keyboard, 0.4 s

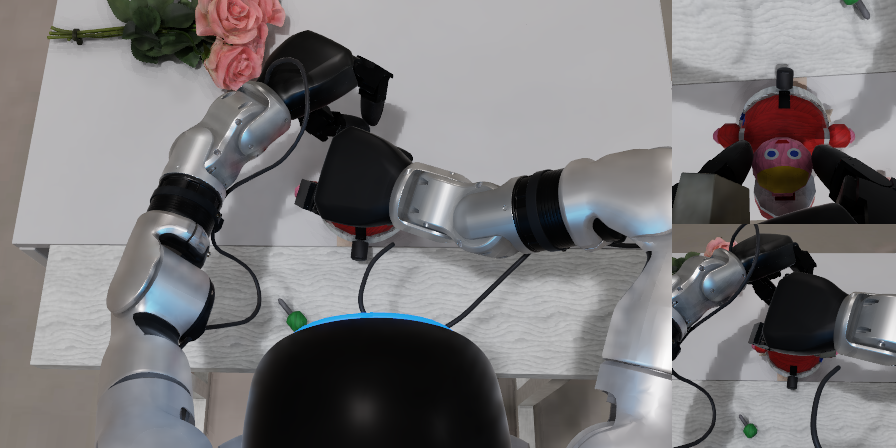R -19 712 288, 1 97 25, -100 -1 9, 43, tips -11 51 128, -16 102 125, -48 36 55. L -12 712 381, 53 83 -19, 71 -30 64, 0, tips 14 82 119, 14 86 124, 51 47 52. Camera 845, -6 93 35, 100 6 0

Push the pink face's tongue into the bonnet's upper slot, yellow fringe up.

R> w2 x43
